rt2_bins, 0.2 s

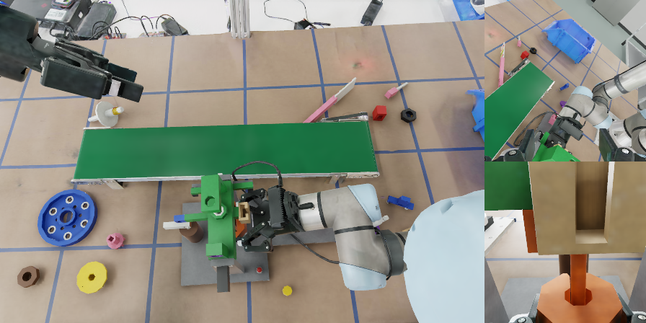R 337 38 91, -4 93 -37, 100 4 -1, 65. L 444 133 477, 1 -80 -60, -77 -39 51, 64. Camera 179 -22 807, 41 3 -91, -2 -100 -5

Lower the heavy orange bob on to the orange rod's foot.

0 128 127 127 128 128 128 181 128 128 128 128 128 128 67
